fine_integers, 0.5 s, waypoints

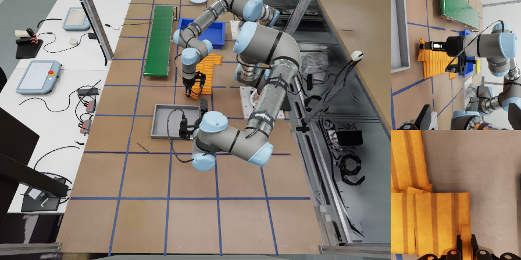R 466 344 41, 1 -2 -100, 11 99 -2, 12. L 407 640 311, -1 -94 -34, 0 -34 94, 88. Camera 469 1155 1027, -4 -49 -87, -100 1 4
46618,34432,4053,1777,31252,-254,1192,40660,64005,31101,19214,-69,-59,8760

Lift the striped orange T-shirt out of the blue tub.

46533,34823,3371,1686,31314,-262,0,40672,64015,31102,19198,-70,-45,8760
